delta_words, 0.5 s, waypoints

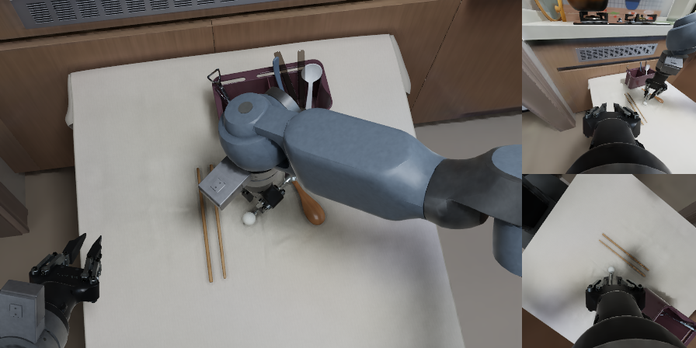R -7 1113 359, 0 100 0, -72 0 69, 22. L -243 979 262, 13 64 75, 99 0 -16, 22. Camera 1154, 0 94 35, 100 0 0

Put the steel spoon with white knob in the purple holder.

R right 1 down 30 near 1 tipaway 0 close 1 L tipaway 0 open 1
